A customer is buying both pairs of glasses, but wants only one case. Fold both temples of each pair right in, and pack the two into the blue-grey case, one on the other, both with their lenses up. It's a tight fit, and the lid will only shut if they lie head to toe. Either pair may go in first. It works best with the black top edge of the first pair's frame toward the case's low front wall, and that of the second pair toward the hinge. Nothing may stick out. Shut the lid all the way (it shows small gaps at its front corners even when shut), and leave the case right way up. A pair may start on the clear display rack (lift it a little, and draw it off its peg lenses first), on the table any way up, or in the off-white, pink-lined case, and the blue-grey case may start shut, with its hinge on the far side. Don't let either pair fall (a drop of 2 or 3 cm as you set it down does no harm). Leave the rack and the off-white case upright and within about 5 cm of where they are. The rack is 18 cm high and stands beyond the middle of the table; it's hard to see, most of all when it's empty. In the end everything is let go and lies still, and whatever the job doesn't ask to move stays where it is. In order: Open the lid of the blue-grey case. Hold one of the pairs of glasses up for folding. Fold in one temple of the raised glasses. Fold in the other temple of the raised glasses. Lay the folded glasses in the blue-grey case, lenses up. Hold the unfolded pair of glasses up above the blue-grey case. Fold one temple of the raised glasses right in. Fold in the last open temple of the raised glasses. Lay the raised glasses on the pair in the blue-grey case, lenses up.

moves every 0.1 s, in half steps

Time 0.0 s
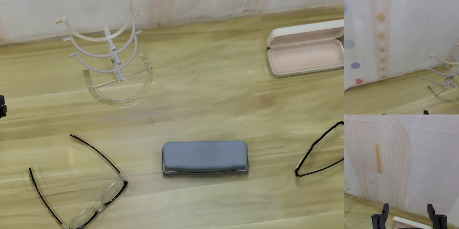C567 R572636356460524588591499541070e581666234 L419670331512557581599498486070e436663207

R482522486491492491500 L530508501492504501460
R467542471482486482500 L558518500486508501460
R451562455475476470500 L590518499485516508460
R440574446470468465500 L606520493483520514461
R438580444470466461500 L615514482492528525473
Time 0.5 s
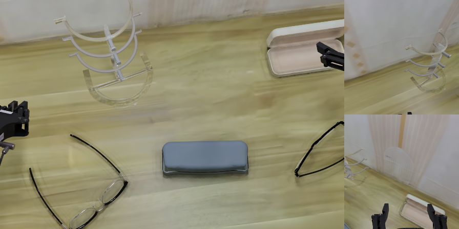C567 R561650346453550572580491559070e595661233 L437675330516567572597504475005e434662207

R438578444472464461500 L612510473501532534491
R440574446474460460500 L612512454506536540500
R445572449476460462500 L611512446510540541500
R449570453480460464500 L608518439514538535500
R449570453484460465500 L606522437513536527500e494478436
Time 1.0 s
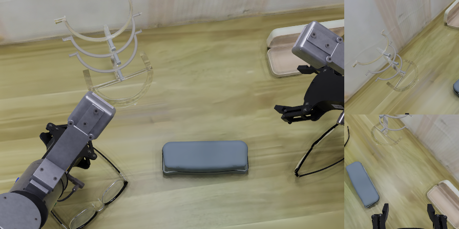C567 R545669332454579541550484585070e613649242 L464677319515565575577539450000e429657196

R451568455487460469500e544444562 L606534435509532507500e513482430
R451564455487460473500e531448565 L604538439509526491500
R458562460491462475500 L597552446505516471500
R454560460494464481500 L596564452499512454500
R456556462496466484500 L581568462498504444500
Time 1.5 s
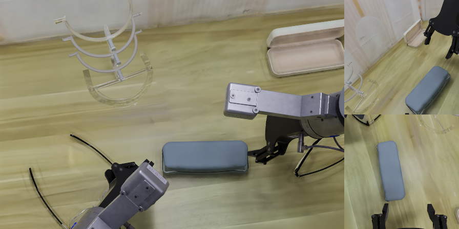C567 R533686320463591519515485598070e618641256 L491686307543550575575527439000e437653180

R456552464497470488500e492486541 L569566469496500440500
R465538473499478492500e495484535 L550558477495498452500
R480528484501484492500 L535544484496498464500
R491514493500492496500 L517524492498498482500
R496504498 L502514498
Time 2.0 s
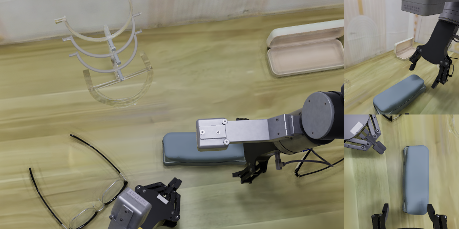C567 R526694315466593513499486599070e616639262 L501696303557535575580500440000e445653176

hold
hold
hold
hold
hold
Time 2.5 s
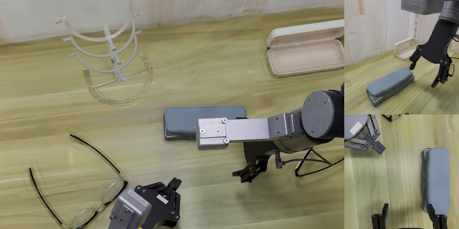C567 R526694315466593512499486599070e615639263 L501696303556535575580500440000e445654177

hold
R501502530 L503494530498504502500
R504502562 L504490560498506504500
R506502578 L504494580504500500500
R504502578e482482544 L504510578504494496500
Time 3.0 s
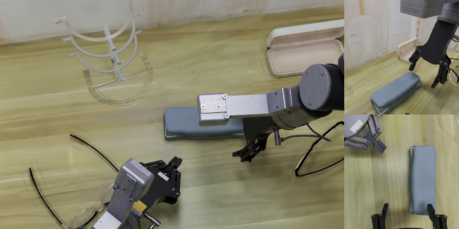C567 R527695326465593511498487599070e613639267 L501696314557536574579501439000e446659185

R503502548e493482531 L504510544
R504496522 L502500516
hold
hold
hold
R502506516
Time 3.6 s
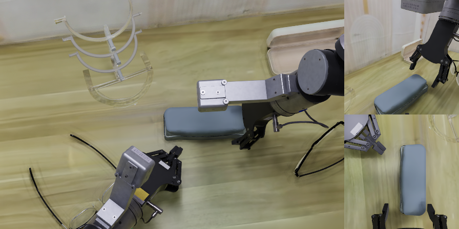C567 R527695330465593512499487599070e611637271 L502697318556535575580500440000e448661189

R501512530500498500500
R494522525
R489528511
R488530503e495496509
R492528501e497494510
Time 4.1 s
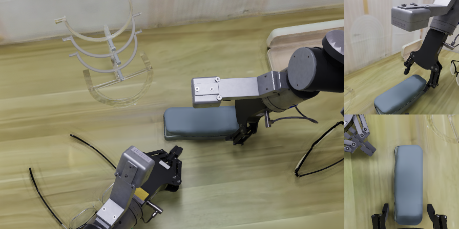C567 R525700334465593512498487599070e609638273 L502697318556535575580500440000e448661190

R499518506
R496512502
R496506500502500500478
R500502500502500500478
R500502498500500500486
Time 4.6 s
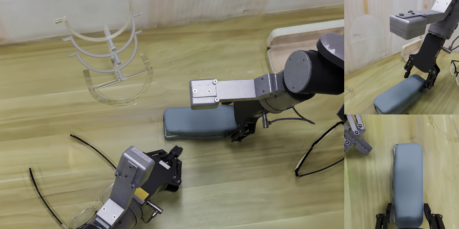C567 R525703335465593513498486599057e608638274 L502697318556535575580500440000e448661190

R500502498500500500492
R500500498500500500492
R500500498500500500492
R500496500486500499490 L503502506
R500490500472500499490 L505506512
R499488506462500498490 L508508515
R499486508456500498490e457456569 L508508515
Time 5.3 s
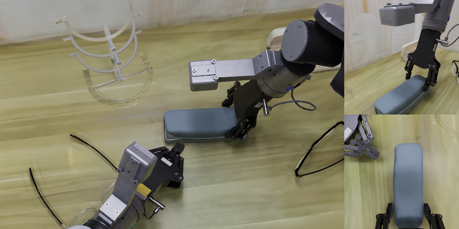C567 R524701333465593490497509600057e602634282 L503698320556535575580500440000e449662192

R499486512454502499490e451442575 L506506518
R504486518457500496490 L506506518
R504488520468500497490 L506508518
R510492521479500494490 L506508516
R510494519491500495490 L503504510
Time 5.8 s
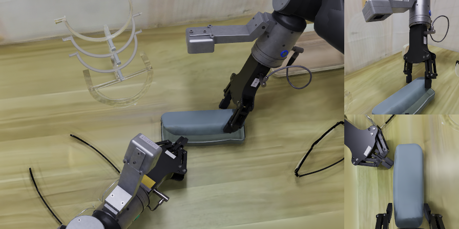C567 R524699334465585460497541591057e591618297 L504700324556535575580500440000e450663196

R510496515 L500500504
R503498508
R500498504
R500498504
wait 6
L511506513500498500500
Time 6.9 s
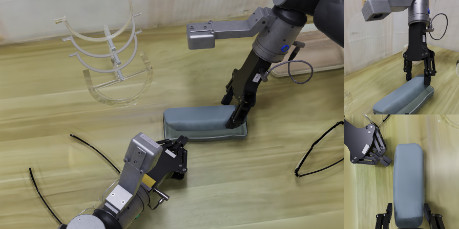C567 R525699335466586461498541591057e589616299 L505701325556535575580500440000e451664196

L523510524500496500500
L527510523500496498500
Re499478506 L522508522
R500500498500500500514e499478506 L511504513e494504517
R508500503502500496514 L502502504e487500507
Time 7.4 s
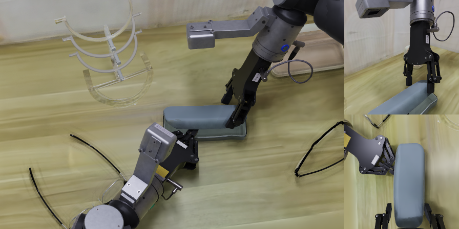C567 R525698336467586461498541591064e589614299 L509702329554535577582500442000e454665201

R500500498500500500510
hold
hold
hold
hold
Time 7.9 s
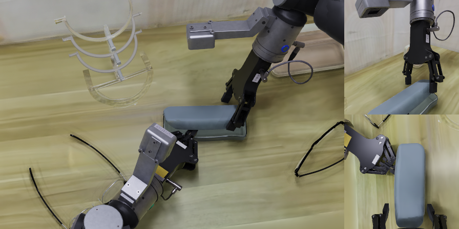C567 R525699335466586461498541591070e589613299 L509702329554535577582500442000e453665201

L500498500500498502500
L500494500
R507482509 L502494498
R516462518504500500500 Le482500504
R537434526512502501500e540442498 L498492504494500503500e479500512
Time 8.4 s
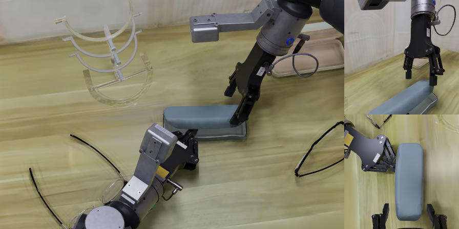C567 R527693337466586462497539592070e592610299 L509702329553536577582500443000e452665201

R553414525516502500500e561426488 L497482508489502509500
R562414514518500498500 L500470516489500509500
R552424497518500500500 L500468520489500509500
R529460493510500501500 L500472522491500509500
R508484499 L499472526491500509500
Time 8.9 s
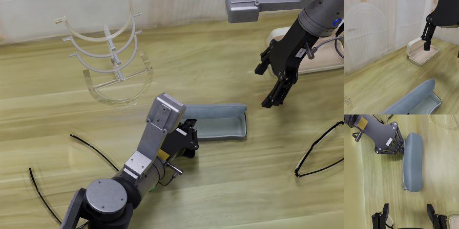C567 R538678338466590473498528596070e606598294 L508698332550550571582500443000e450666208

Re494478505 L500480522491500507500e490502541
Re494474505 L500480522494500505500e488502539
R504500504 L497488514497500506500
L497492512496500504500
L501494506
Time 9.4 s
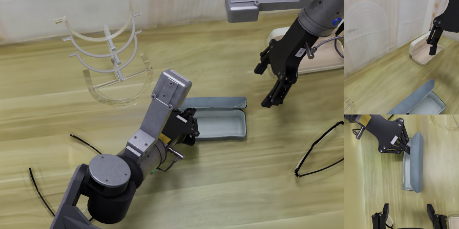C567 R537677338466590473497528596070e606596294 L508695336548556568582500443000e449666215

L500496504
hold
hold
hold
hold
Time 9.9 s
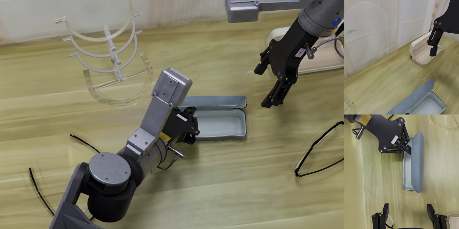C567 R537678338466590473498528596070e605595294 L508695336548556568582500443000e449666215

hold
L491488489
L483480476
L470468461
L463462450
R475506487502490500460e485482510 L451466471
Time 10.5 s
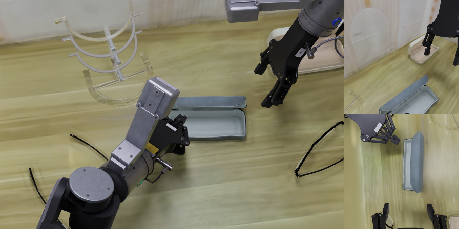C567 R537678338466590473497527596063e605595295 L502688329548556568582500442000e444665209

R449512473506482501460e475484515 L443476496
R423518454508470501470 L423472510502496502500
R406524443508464503488 L411466513
R397528438509460505500 L405466512500496504500
R397528438509458507500 L404466510498494504500
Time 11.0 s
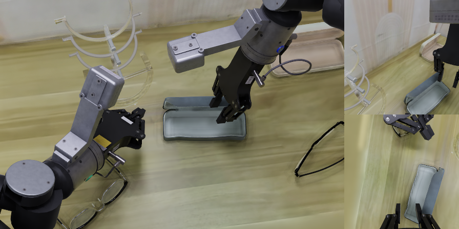C567 R516683328471591472469518593027e594595300 L483680330547556568583500444000e434662208

R397528438511458507500 L411464511
R397528436511458509500 L413468511
R397528436509458507500 L415472515
R399530438506460503500 L419474518498496504500
R397530440504462502500 L424474526
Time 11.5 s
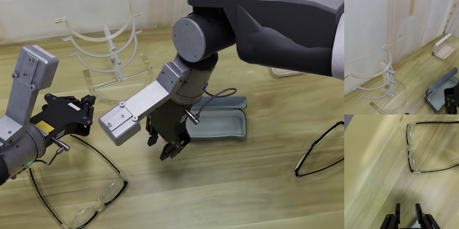C567 R489690313476593471437508577027e575599305 L463673333545558568584500445000e424658210

R399532440504462500500 L429474529
R421528450504468498500 L442480526
R440522462502476498500 L456484523
R470512483500490498500 L477490512
R491506493 L488496505
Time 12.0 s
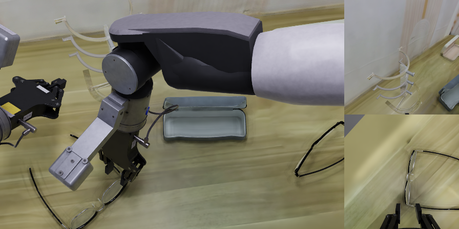C567 R474695305483593469422507563027e556602305 L453669338544558569584501446000e419655215

R502504500
R504502498
R502502498
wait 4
R496508500489498491500
R492516501480498480500
R488528497489500487500
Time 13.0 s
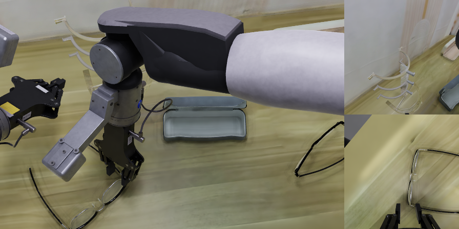C567 R474697304491591460423519561027e549605303 L453669338544558569584501446000e419655215

R489534489
R497532486
R497528488
R497520492
R499514494
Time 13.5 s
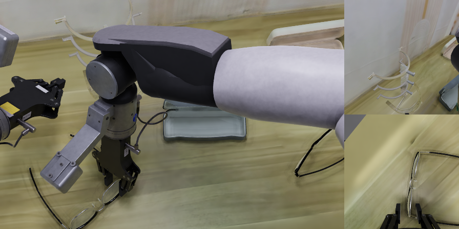C567 R473704301492591460423520561027e546609301 L453669338544558569584501446000e419655215

R500506500500500502473
R500502500500500502473
R500500500500500500486
hold
hold
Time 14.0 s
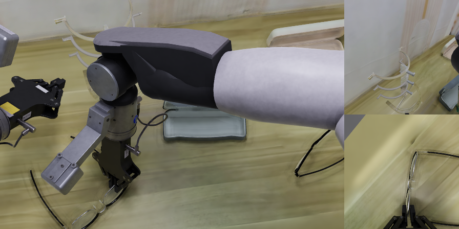C567 R473704301491591460423520561005e546609301 L453669338544558569584501446000e419655215

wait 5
R500492500
R500484500
R498464500
R498448500
R518444496496516498496 L499484474511508513540
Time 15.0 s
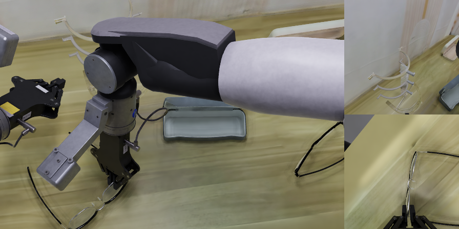C567 R473697301491591459425521563005e550606303 L453668337544557570583503445005e418654213

R537446488493534495496 L499466448521516524540
R553442487491544493496 L501460432530522535540
R558432482489546495496 L501458430536524541535
R557438486493542495496 L504468441538522542522
R551446489497538494496e588470495 L504476455540520542510
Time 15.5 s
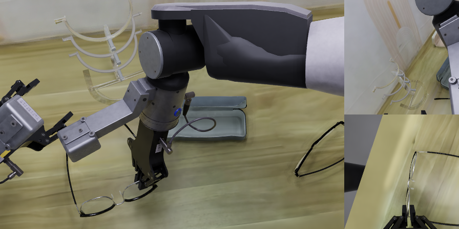C567 R486683297481589458457531585005e572599305 L453657323540547579563549439062e412645193

R543452490498534496496e577478490 L511486467540518540500
R542458494500530496496 L513492475540516540500
R538462494500528496496 L522496478538516542500
R536464494500526496496 L524498481538514542500
R534468497500524496496 L534502482538516542500
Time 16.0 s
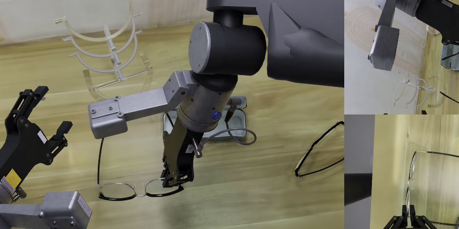C567 R497674296474590464484533593005e589596302 L456653319536528589526589461063e412638182

R532470497498522498496 L538506482537514545500
R532474497498522498496e544484481 L540510482535514545500
R532476499498522496496e540476482 L546510481535514545500
R537476504497520494496 L548512481533514547500
R535476505498520496496 L552512479533514547500
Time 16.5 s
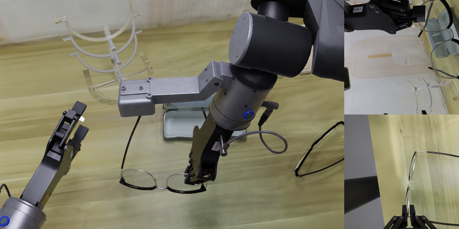C567 R505668296471590467505536593005e600594297 L467654315538513592479598495063e410635181

R531476505498520496496 L556510478533514547500
R530478503496518496496e532474481 L560512476531514547500
R531478505496518496496e528462481 L564512475529516549500
R535478510498520496496 L566512473529516549500
R535478509495518494496 L567512471529516549500
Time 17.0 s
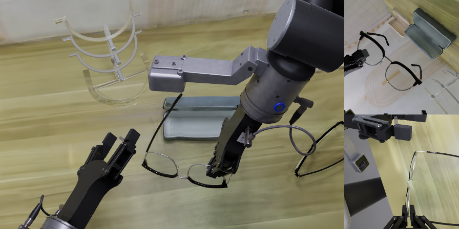C567 R513662296468589467523541589005e608589292 L482657308546506589437573527063e409636184

R535480507493518495496e520456480 L569514469527516550500
R535480510495518494496 L571512469527518550500
R535480512495518494496 L573510468527518550500
R527484507495514494496e510460481 L562508474522516540500
R523486508497512494496e505462485 L550504479517512528500
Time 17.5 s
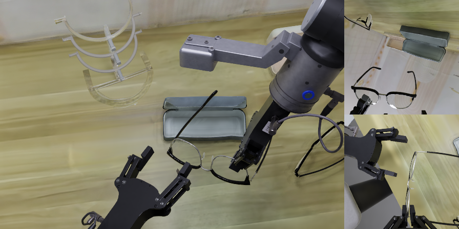C567 R521658298468588466538545581005e612581287 L498661301555509583419531550063e408638187

R511490507500506498496 L527500489510506515500
R502496504 L512496495e487496515
L504496498e487494513
L504496498
L502496500
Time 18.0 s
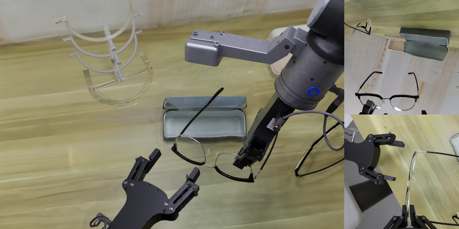C567 R522657298467589467539544581005e613578287 L500661300556509582419527552063e407639190

L502496500
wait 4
L507508505511496493500
L511516511525492487500
L516522518513496493500e494522557
L523514524
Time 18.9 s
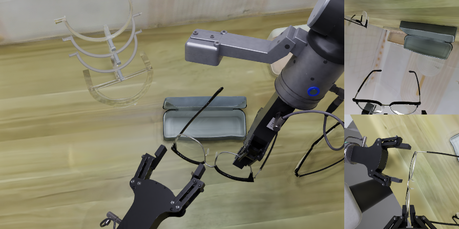C567 R522657299467589467539544581005e613578286 L503663303554497584419526553063e408642196

L517498528
L515498525
L510500517e495506533
L507500511e488500535
L505502506502500502481
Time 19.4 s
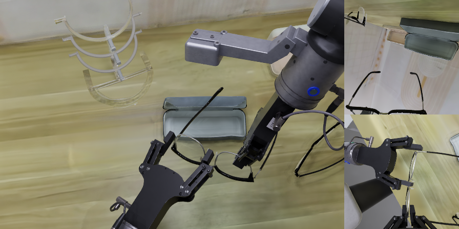C567 R522657299467589467539544581005e613578286 L506662308554497584419526553060e409645202

L502502502500500500481
L500502500500500500488
L500502500500500500490
L500502500500500500490
L500502500500500500490
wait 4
R500500500500500500515
R500500500500500500515
